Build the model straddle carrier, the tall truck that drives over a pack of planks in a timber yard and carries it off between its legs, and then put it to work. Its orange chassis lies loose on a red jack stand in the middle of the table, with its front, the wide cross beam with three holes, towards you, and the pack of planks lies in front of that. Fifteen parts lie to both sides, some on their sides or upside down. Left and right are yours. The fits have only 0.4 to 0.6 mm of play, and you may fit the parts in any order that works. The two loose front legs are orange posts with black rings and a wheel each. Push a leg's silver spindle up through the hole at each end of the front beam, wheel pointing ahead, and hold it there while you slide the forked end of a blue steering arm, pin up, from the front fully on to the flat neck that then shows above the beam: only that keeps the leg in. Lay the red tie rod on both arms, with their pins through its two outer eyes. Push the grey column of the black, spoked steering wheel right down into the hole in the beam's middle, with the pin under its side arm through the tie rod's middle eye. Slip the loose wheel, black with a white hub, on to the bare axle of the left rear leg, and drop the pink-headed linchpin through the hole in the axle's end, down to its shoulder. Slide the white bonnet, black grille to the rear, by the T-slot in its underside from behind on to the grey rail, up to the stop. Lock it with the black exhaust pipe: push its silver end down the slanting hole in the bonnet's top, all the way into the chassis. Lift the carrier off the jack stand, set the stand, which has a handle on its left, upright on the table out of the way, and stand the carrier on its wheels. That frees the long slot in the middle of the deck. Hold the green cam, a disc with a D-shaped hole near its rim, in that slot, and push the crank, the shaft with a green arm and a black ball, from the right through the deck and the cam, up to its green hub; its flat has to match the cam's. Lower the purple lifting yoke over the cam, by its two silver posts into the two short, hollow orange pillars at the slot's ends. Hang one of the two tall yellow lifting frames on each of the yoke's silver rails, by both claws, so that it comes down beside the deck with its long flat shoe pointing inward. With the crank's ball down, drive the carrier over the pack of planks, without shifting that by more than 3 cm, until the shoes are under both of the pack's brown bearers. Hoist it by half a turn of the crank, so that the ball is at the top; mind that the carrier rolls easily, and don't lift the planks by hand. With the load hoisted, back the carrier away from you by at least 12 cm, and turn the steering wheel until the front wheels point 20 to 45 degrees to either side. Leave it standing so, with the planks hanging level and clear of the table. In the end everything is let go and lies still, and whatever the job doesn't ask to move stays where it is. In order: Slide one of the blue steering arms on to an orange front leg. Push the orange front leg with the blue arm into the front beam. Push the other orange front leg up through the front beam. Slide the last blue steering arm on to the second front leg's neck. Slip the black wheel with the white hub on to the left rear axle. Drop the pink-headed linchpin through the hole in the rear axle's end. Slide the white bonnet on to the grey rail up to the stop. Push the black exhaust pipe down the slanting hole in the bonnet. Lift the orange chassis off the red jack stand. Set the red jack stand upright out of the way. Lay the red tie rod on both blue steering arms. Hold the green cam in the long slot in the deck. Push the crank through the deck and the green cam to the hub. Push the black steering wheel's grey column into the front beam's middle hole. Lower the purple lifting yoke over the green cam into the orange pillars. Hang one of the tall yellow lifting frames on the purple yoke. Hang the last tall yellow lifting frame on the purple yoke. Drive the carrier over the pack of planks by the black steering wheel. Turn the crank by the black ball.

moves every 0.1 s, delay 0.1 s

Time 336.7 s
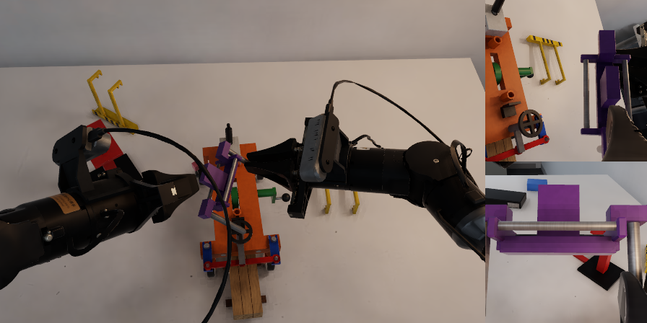C557 R501631333407527525524492597007 L482616317567550555569430479027

R498496494
R498496494
R499496495
R499498496
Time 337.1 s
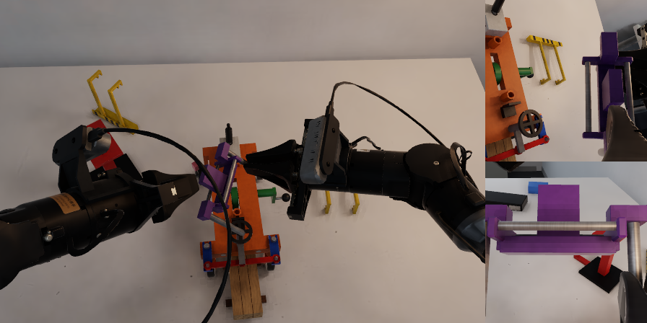C557 R500630332407526525523492597007 L482616317567550555569430479027

R500499498
hold
hold
hold
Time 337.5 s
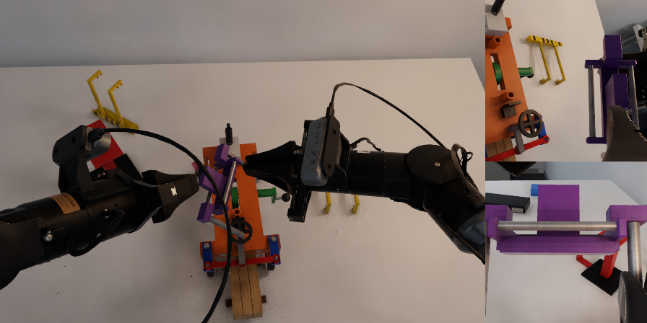C557 R500630332406525524523492597007 L482616317567550555569430479027

hold
L504504505
L508508510500501499500
L509509513
L510509511
L510509507
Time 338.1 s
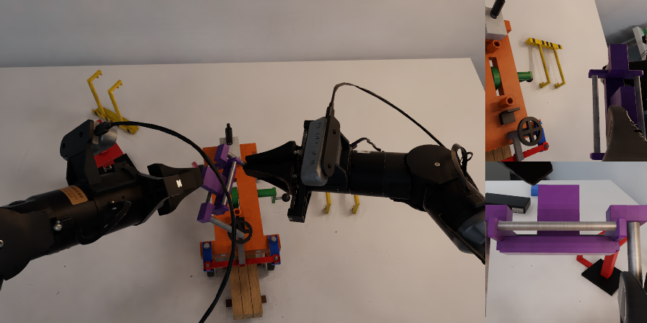C557 R500630331406525524523492597007 L483618320567549555568429480027

L509508505
L508507504
L506507503
L506507503
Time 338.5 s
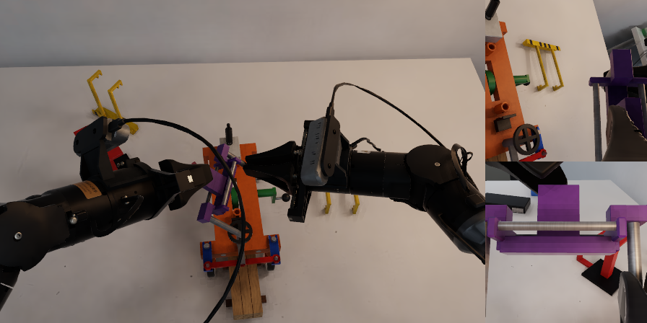C557 R500630331406525524523492597007 L486619322568549555567429480027

L506508504
L505507503
L503506502
L501505500
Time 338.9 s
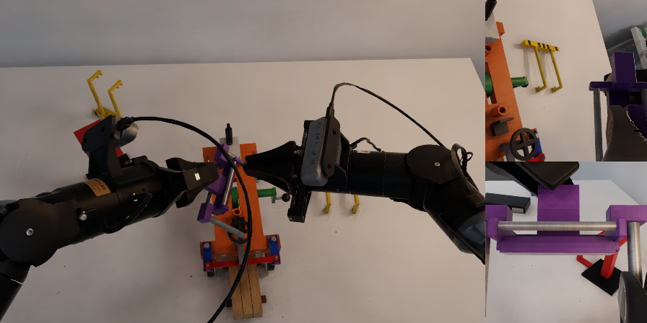C557 R500630331406525524523492597007 L487620323568548555567429479027

L500504500
L500504500
L500504499
L500504500501500501492
L500503500501500501491
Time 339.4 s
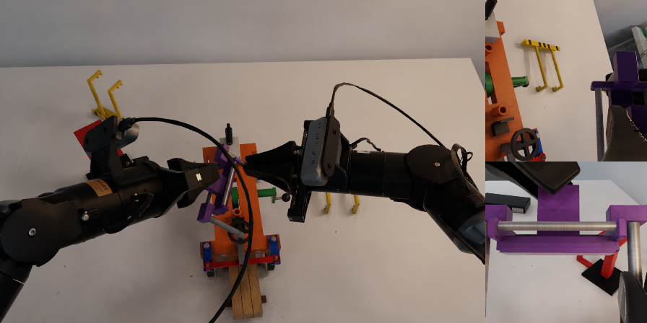C557 R500630331406525524523492597007 L487621323568549555568429479025

L500501500501500500495
hold
hold
hold
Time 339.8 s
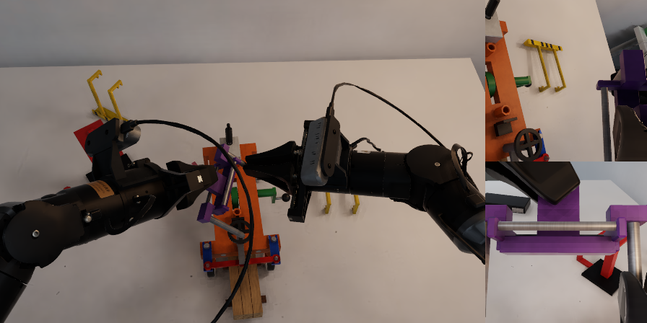C557 R500630331406525524523492597007 L487622324567549555568430479018

L500498499500500500482
L500498499500500500482
L500499499500500500491
L500499499500500500492
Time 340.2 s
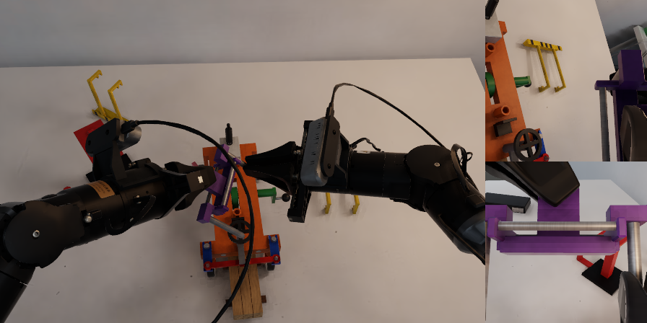C557 R500630331406525524523492597007 L488622324568549555568430479010

L500499499500500500492
L500499500
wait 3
R500500500500500500516
R500500500500500500516
R500500500500500500512
hold
hold
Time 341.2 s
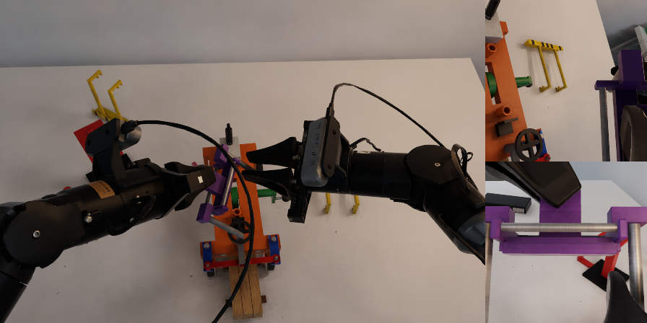C557 R500630331406525524522492597022 L488622324567549555568430479010

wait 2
R508498498
R517496496
R523495494
R526497494
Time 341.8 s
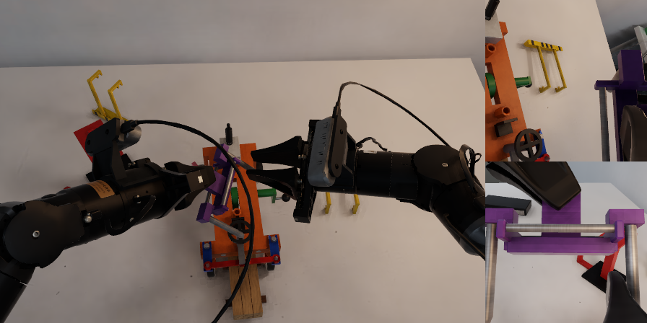C557 R503628331406524524522491597022 L488622324567549555568430479010

R525500495495502499500 L498502505500499503492
R524503496492504500500 L497504510500498507492
R523508499486507502500 L498509521500496512492
R524512503483509503500 L499515530499494517492
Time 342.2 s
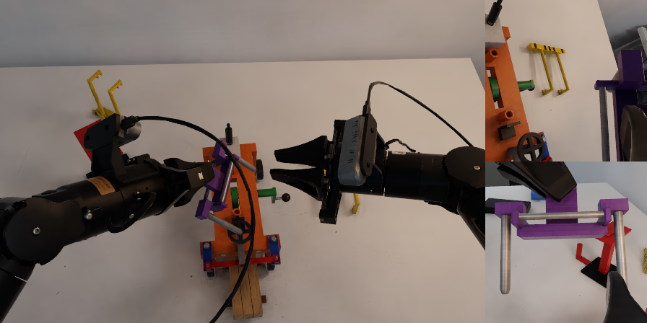C557 R510626329406523525525496597022 L487621325565551556571433479010

R523518508480510503500 L504519536497492519492
R522520511479511503500 L508522538496490520492
R520524513479511503500 L509522534497489521492
R520528515479511503500 L509521529498488521492
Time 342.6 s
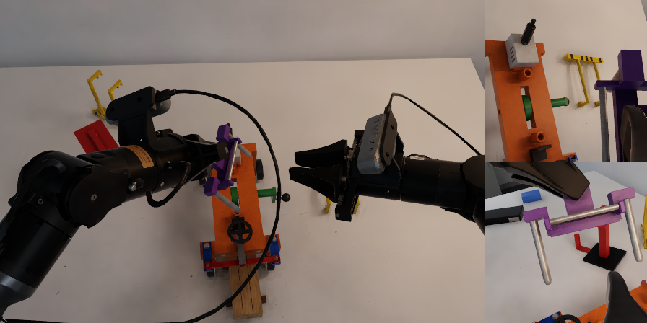C557 R517630331408525531535516592022 L489626336549564559584448487010

R520532517478511503500 L506521522500488521492
R521535519478511504500 L504521517502488521492
R522538519478512504500 L502525515502489521492
R522540518478512504500 L501528514502489522492
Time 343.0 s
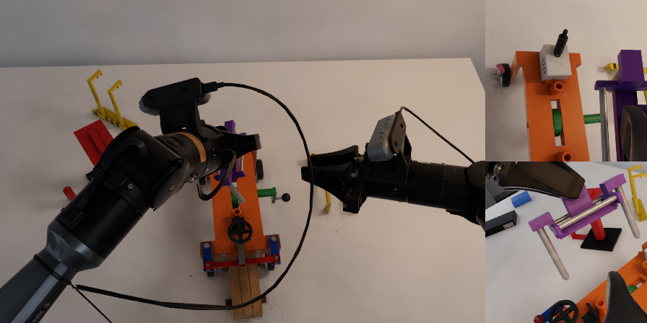C557 R522637335411529534543537582022 L493633343526573562595468498010

R520539515479512504500 L501530512501491520492
R518537513481511503500 L501528510501493517492
R516533511484509503500 L501524508501494514492
R513529510487508502500 L501518506501496510492
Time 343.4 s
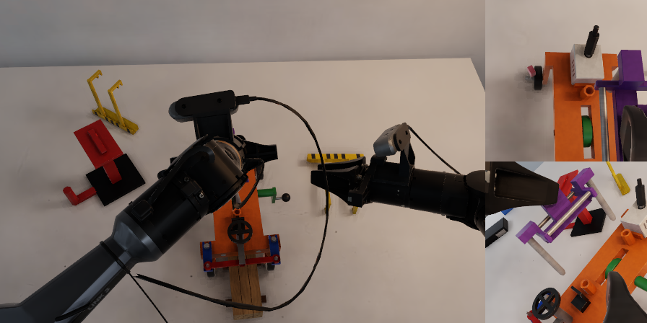C557 R527647338413532537549555568022 L494643346506577564599487506010

R511525508489507501500 L500513505501497508492
R509521506491506501500 L500510504501498506492
R509519506492505501500 L499508503501498505492
R508518505493505500500 L499507503501498505492
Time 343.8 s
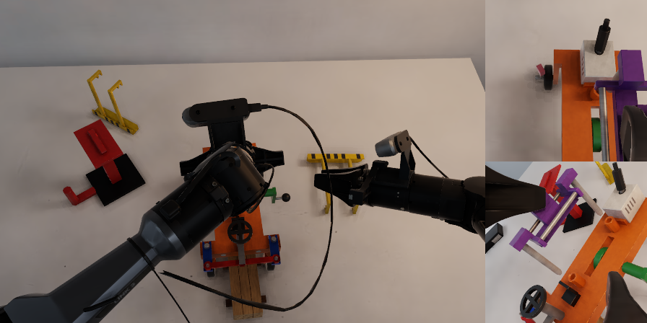C557 R529653340414534539552562559022 L495647347498577563599494509010

R508517505493504500500 L499507503501499505492
R508517505494504500500 L499507503501499505492
R508517505494504500500 L500507503501499505492
R506514504495504500500 L499505502501499504492
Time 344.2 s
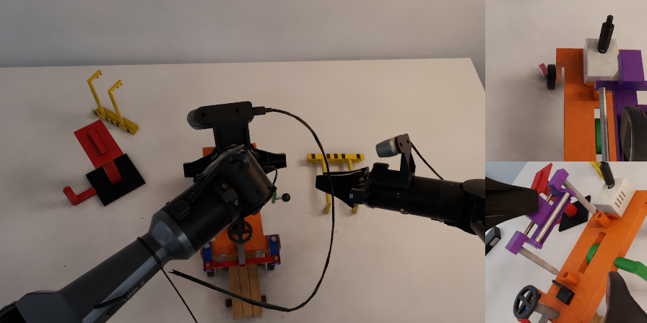C557 R530656340415536539553565555022 L495649347495577563599498510010

R506512503496503500500 L498503501501499503492
R505510503497502500500 L498501501
R505509502497502499500 L498501501
R504508502497502499500 L498501501
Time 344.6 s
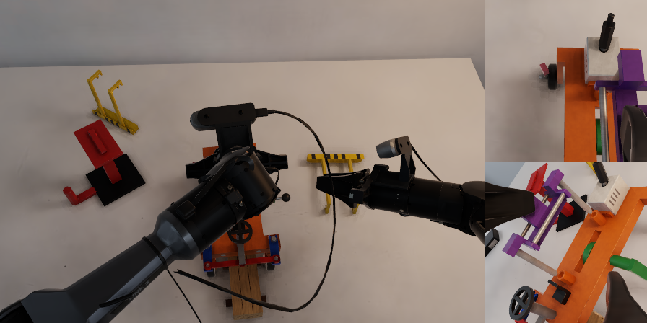C557 R531657341416536540553566553022 L495650347494577563599499511010

R504508502498502499500 L498501502
R504507501 L498501501
R503505501
R501503501
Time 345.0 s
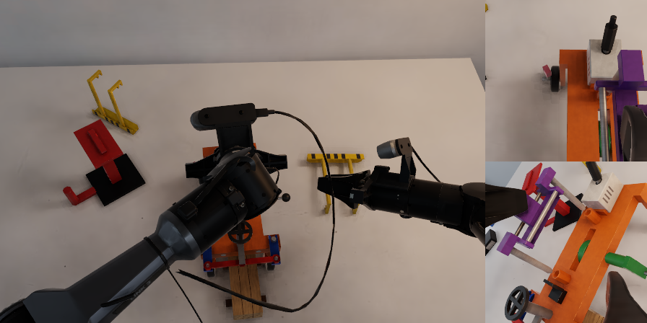C557 R532659341416537540554567551022 L495650348493577564599500511010

hold
hold
hold
hold
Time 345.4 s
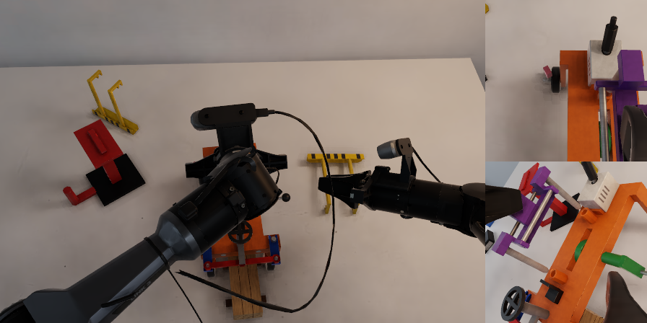C557 R532659341417537541555567550022 L495650348493576564599500511010

hold
hold
L500503500
L500505500
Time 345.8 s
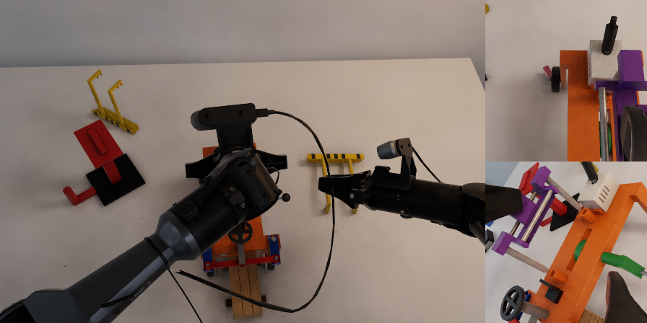C557 R532659341417537541555567550022 L495650348493576564599500511010

L500505500
L501504501
L502503502
L503502502
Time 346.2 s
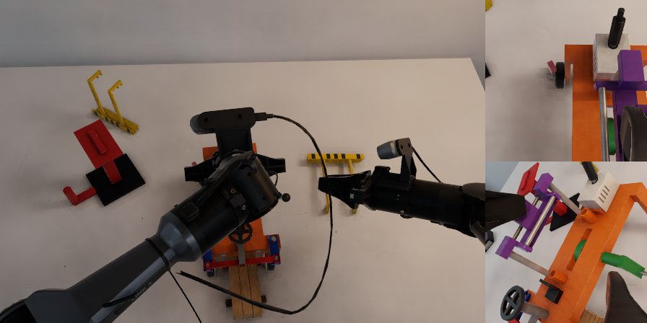C557 R532659341417537541555567550022 L494652347491577563599502512010

L503502502
L503503502
L503503501
L503503501
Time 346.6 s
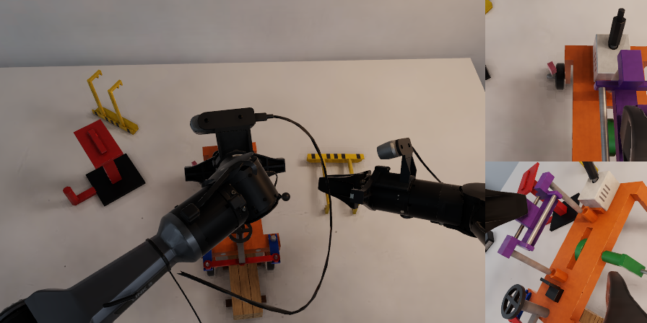C557 R532659341417537541555567550022 L494652348491576564599502512010

L503503500
L503502500
L503503500
L503503500
L503503500
L502502500
L501503500
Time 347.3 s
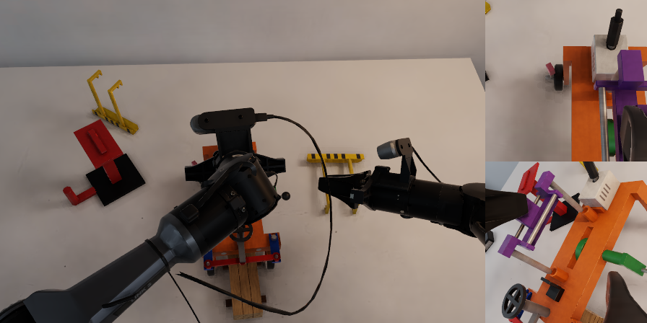C557 R532659341417537541555567550022 L494652348492576565599501511010

L501502500
L501502500
L501502500
L500502500
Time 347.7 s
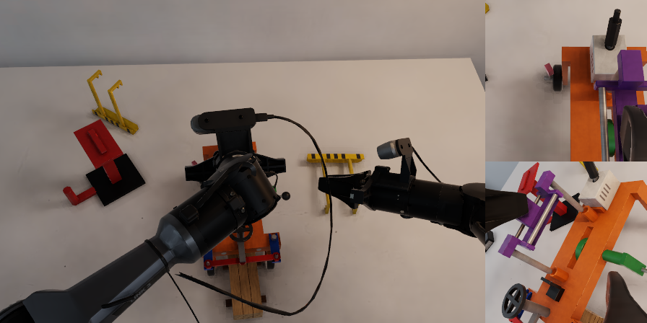C557 R532659341417537541555567550022 L494652348492576565599501511010

L500502500
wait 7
L500498500
L500495500
L500494500
L500491500
L498489500
L497485501
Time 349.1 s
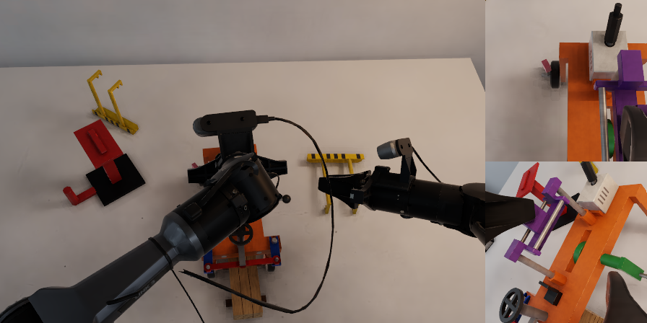C557 R532659341417537541555567550022 L495654348492578562599501511010

L497484501
L497484501
L497484501
L497484501
L497486501
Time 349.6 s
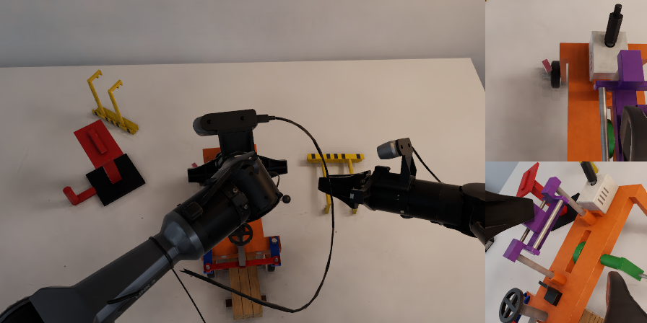C557 R532659341417537541555567550022 L495654348492578562599501511010

L498489500
L498492500
L498494500
L499496500
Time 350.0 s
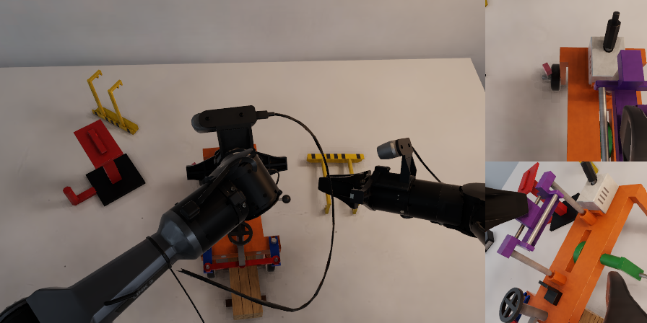C557 R532659341417537541555567550022 L495651348493577563599500512010

L499498500
hold
hold
hold
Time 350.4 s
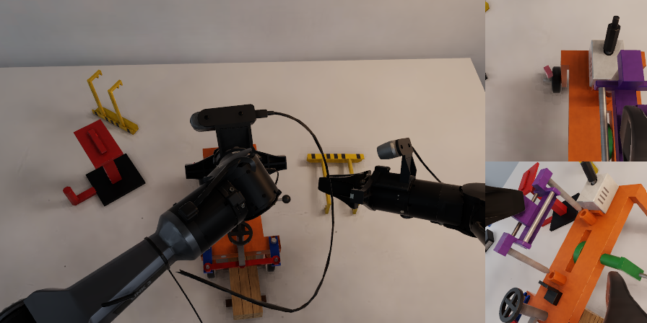C557 R532659341417537541555567550022 L494650348492577564599500511010

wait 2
L500501499500500499491
L501502498
L501503498500500498492
L502503499
L502502500
L503501501
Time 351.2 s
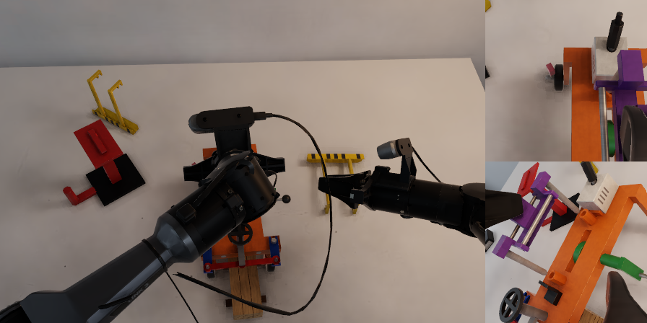C557 R532659341417537541555567550022 L494651347492577564599501511010

L503501501
L502501501
hold
hold
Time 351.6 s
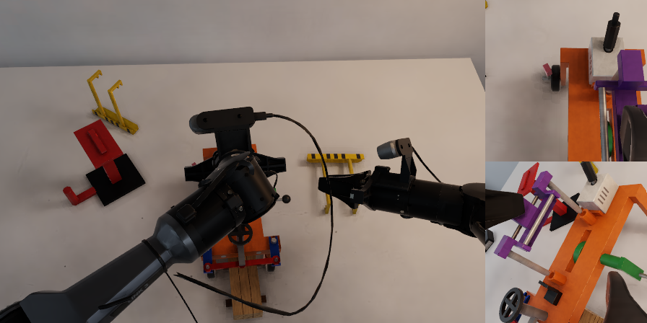C557 R532659341417537541555567550022 L495651347493577564599499511010

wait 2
L500500500
L500499500
L500500500
L500502500
L500503500
L500504500
L500504500
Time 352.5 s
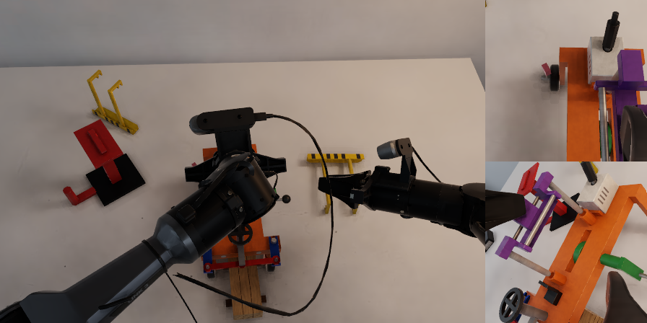C557 R532659341417537541555567550022 L495652347494577564599499511010

L500504500
L500502500
hold
hold
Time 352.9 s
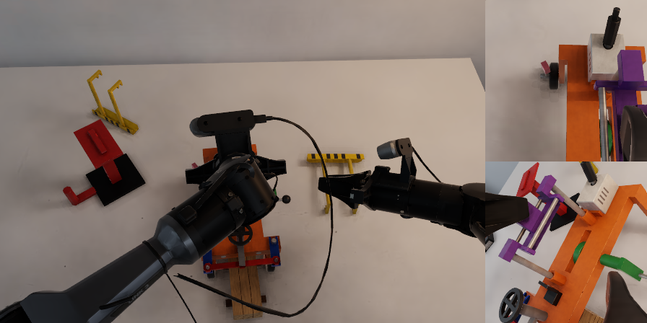C557 R532659341417537541555567550022 L495653347494577564599499511010

hold
L500504501500500500509
L500507501
L500511501
L500513500
L500514500
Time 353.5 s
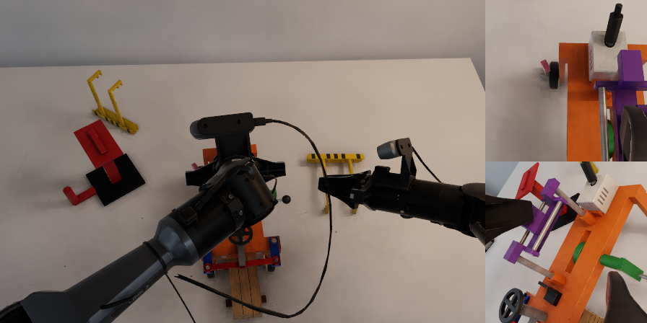C557 R532659341417537541555567550022 L495655347494577564599499511010

L500514500
L500514501
L500513501
L500514501
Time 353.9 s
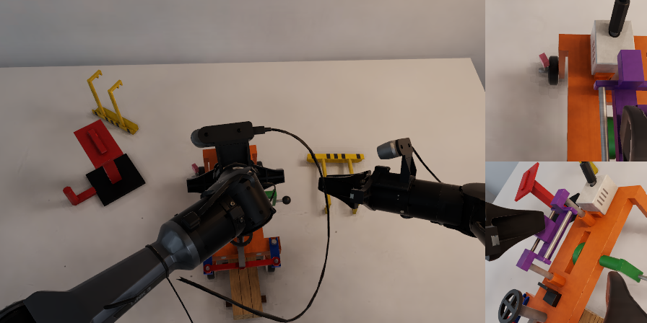C557 R532659341417537541555567550022 L495659347494577564599498511010

L500514502
L500514502
L500513502
L500513502
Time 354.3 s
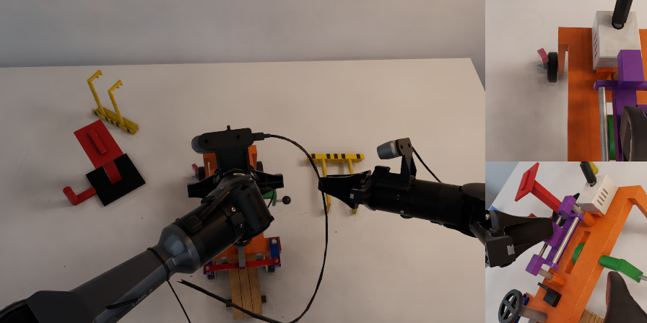C557 R532659341417537541555567550022 L495662347495577564599498511010

L500514502
L500514502
L500515502
L501514501
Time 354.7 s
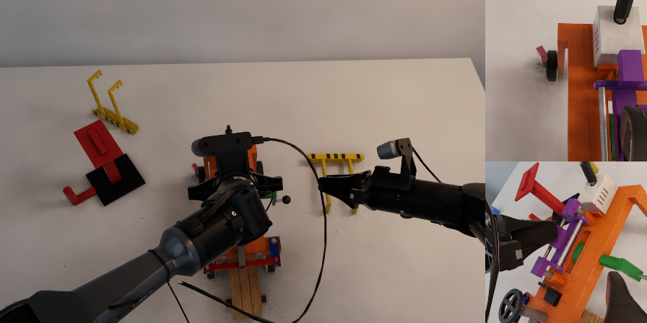C557 R532659341417537541555567550022 L495664347495576565599497511010

L500513501
L500512500
L500512500
L500512500
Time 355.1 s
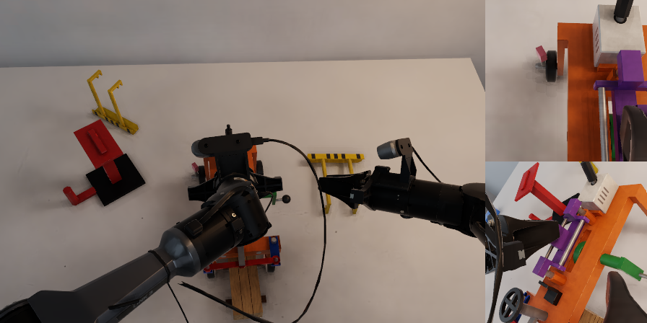C557 R532659341417537541555567550022 L495665347495576565599497511010

L500511500
L500510500
L500506500
hold
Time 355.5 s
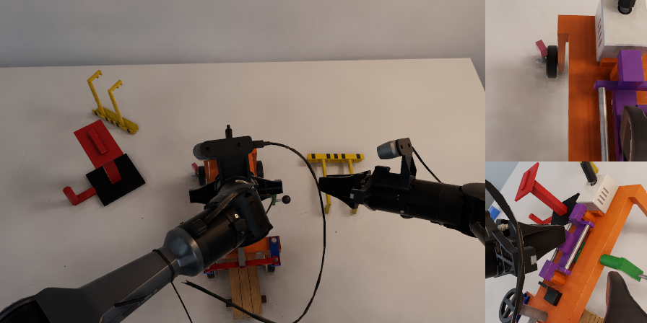C557 R532659341417537541555567550022 L495668347494577564599498511010

hold
hold
L500499500500500500514
L500499500500500500512
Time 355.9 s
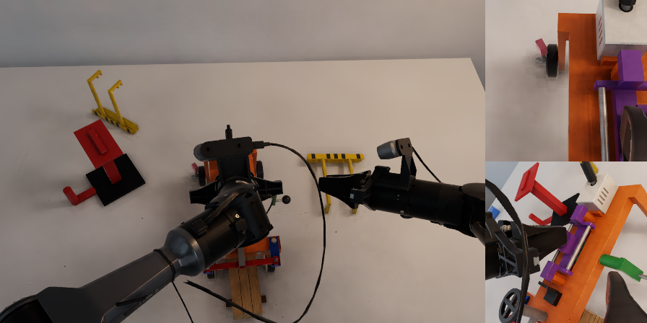C557 R532659341417537541555567550022 L495668347494577564599498511013

L500493495500500500506
L500487489
L496478490499501500500
L492470492497502500500
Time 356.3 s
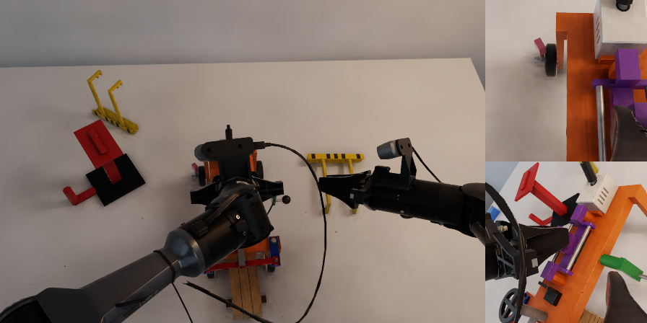C557 R532659341417537541555567550022 L495667346494577564599498511022

L483463500495505500500
L477460506493508499500
L470466515492510500500
L468473520492512500500
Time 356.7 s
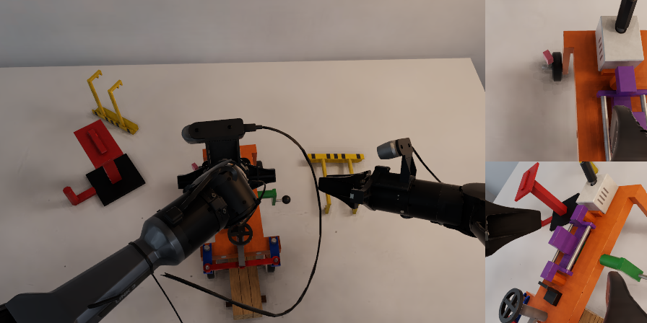C557 R532659341417537541555567550022 L491657347498580560600498506022

L477483516494511500500
L478491518496510499500
L477497522496510499500
L476499525496510499500
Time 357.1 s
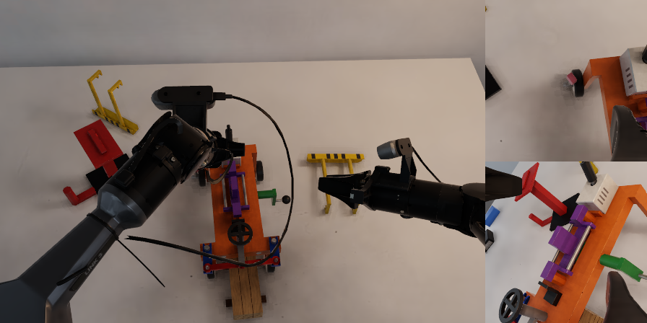C557 R532659341417537541555567550022 L481652354505584554600497496022

L475502530498510499500
L475505530499510498500
L475506530499510498500
L475505531501511497500
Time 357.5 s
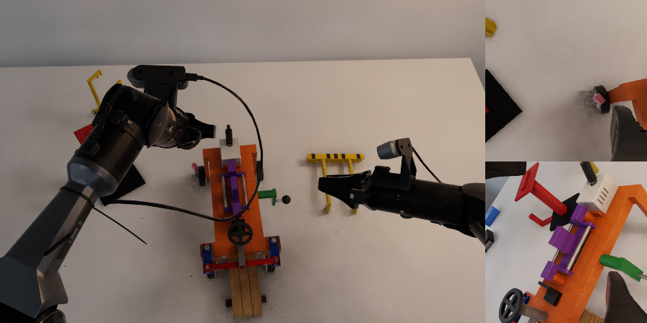C557 R532659341417537541555567550022 L471653364510586551599496487022

L474503531503511497500
L474503531504511497500
L473502531506511496500
L472502531507511496500
